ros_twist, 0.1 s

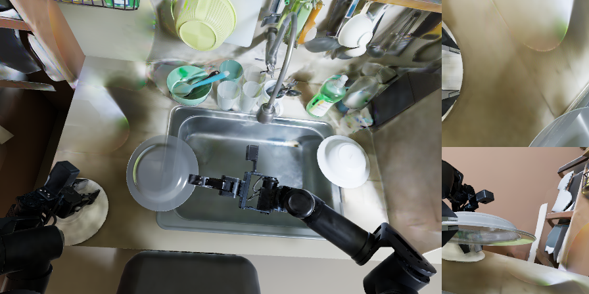R 336 7 143, 10 100 -1, 26 -3 -97, 4. L 305 313 36, 50 -29 -81, -54 -84 -3, 42. Camera 150 3 847, 38 -8 -92, 7 -99 12

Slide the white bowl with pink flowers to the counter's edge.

right_twist: {linear: {x: 0.000, y: 0.000, z: 0.000}, angular: {x: 0.00, y: 0.00, z: 0.00}}
right_gripper: {position: 0.000}
left_twist: {linear: {x: -0.040, y: 0.002, z: -0.001}, angular: {x: 0.00, y: 0.00, z: 0.00}}
left_gripper: {position: 0.040}
